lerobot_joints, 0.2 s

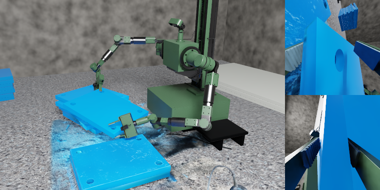R joints 0 66 -60 -52 40 -60 121, 600 -281 255, 15 89 -42, 29 -45 -84, 50. L joints 67 64 -37 -86 27 26 -142, 617 265 164, 89 -31 -33, 22 -35 91, 86. Camera 938 1742 965, -32 -88 -34, -94 34 0
{"right_j1.pos": -0.3, "right_j2.pos": 66.4, "right_j3.pos": -60.0, "right_j4.pos": -51.7, "right_j5.pos": 39.5, "right_j6.pos": -60.2, "right_j7.pos": 121.4, "right_grip.pos": 58, "left_j1.pos": 66.6, "left_j2.pos": 64.2, "left_j3.pos": -37.5, "left_j4.pos": -85.8, "left_j5.pos": 26.9, "left_j6.pos": 26.3, "left_j7.pos": -141.8, "left_grip.pos": 100}

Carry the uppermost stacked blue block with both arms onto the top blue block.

{"right_j1.pos": -0.2, "right_j2.pos": 66.0, "right_j3.pos": -60.0, "right_j4.pos": -52.6, "right_j5.pos": 39.6, "right_j6.pos": -59.8, "right_j7.pos": 120.6, "right_grip.pos": 11, "left_j1.pos": 67.0, "left_j2.pos": 64.3, "left_j3.pos": -37.9, "left_j4.pos": -85.9, "left_j5.pos": 27.6, "left_j6.pos": 25.6, "left_j7.pos": -141.9, "left_grip.pos": 100}
